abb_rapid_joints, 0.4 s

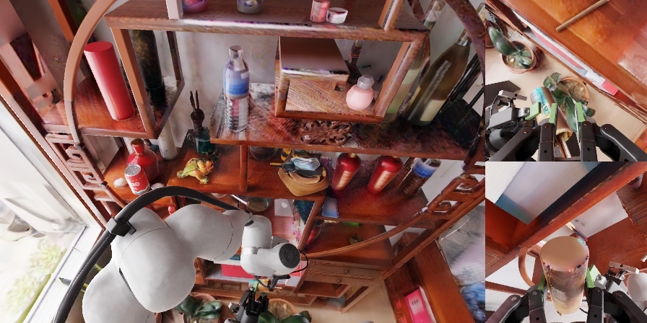R joints -53 -86 149 -110 -42 99 31, 293 -2 -18, 87 -31 39, 0 77 63, 50. L joints 5 14 -50 -144 52 146 -126, 339 -15 67, 25 13 -96, 62 -78 5, 28. Camera -57 65 1099, 69 5 -72, 8 -100 2
T_ROB_R: MoveAbsJ [-53.3,-85.6,148.9,-110.5,-42.4,98.6,31.1], vmax, fine, tool0;
T_ROB_R: g_MoveTo 50.2;
T_ROB_L: MoveAbsJ [5.2,13.5,-50.4,-143.9,52.0,146.5,-126.4], vmax, fine, tool0;
T_ROB_L: g_MoveTo 28.0;

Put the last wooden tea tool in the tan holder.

T_ROB_R: g_MoveTo 10.5;
T_ROB_L: MoveAbsJ [3.6,12.0,-41.7,-147.1,90.6,151.9,-131.3], vmax, fine, tool0;
T_ROB_L: g_MoveTo 28.4;
